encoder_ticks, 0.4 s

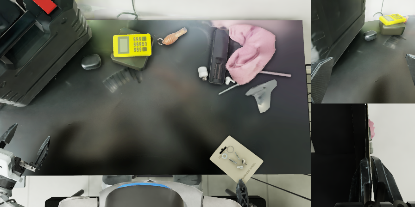R joints 43 -22 -3 37 -90 -24 -89, 27 -258 3, 100 10 0, 0 -1 100, 1. L joints 18 20 75 -38 -20 47 -83, 161 290 153, 90 -35 -28, -35 -94 4, 82. Camera 148 -3 881, 12 -1 -99, 0 -100 1
2536,1796,2016,2470,1024,1776,1032,1,2252,2281,2896,1617,1817,2581,1102,82

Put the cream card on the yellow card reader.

2574,1794,2004,2386,1045,1768,1081,1,2252,2281,2896,1617,1817,2581,1102,82
